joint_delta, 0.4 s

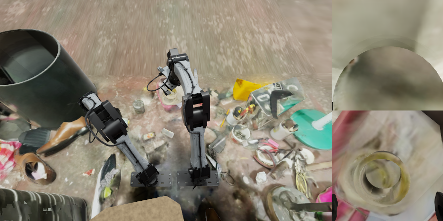R joints 12 127 121 -74 -5 -31, 455 1 146, 14 12 -98, 69 -73 0, 98. L joints 42 127 94 -74 20 -43, 299 302 38, 2 -43 -90, 100 -3 3, 63. Camera -123 26 923, 49 1 -87, -1 -100 -2

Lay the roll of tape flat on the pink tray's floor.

R506515518483501489500 L502507478484522495485
